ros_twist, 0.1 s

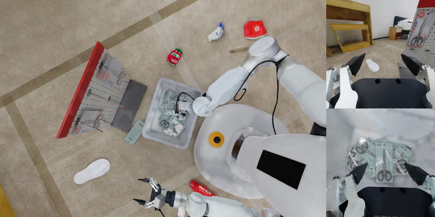R 394 -92 122, 34 13 -93, 33 -94 -1, 95. L 451 365 394, 98 18 -11, 18 -98 0, 95. Camera 465 -18 1184, 1 -4 -100, -93 -37 0

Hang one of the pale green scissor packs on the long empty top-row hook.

right_twist: {linear: {x: -0.021, y: -0.016, z: -0.028}, angular: {x: -0.07, y: 0.16, z: 0.07}}
right_gripper: {position: 0.095}
left_twist: {linear: {x: 0.000, y: 0.000, z: 0.000}, angular: {x: 0.00, y: 0.00, z: 0.00}}
left_gripper: {position: 0.095}
